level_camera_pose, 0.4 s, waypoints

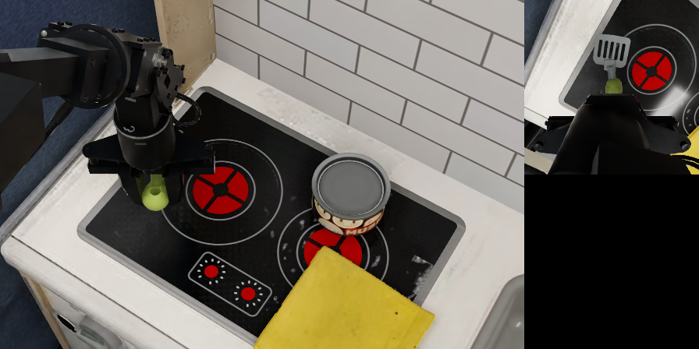R -88 589 361, 0 100 0, 100 0 -1, 22. Camera 635, 0 84 53, 100 0 0
R478647340500600500600500499022

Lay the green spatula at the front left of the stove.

R477648334501600501597499525012
